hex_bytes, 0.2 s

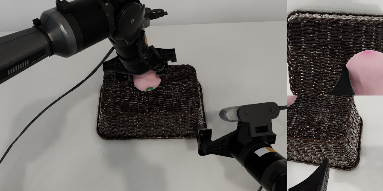R 141 494 204, -26 64 72, 97 17 19, 100. L -15 447 308, 18 97 17, 98 -19 5, 55. Camera 606, -4 87 50, 100 5 0

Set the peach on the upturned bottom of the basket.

8008008008008008000087F180D85080981380F82A
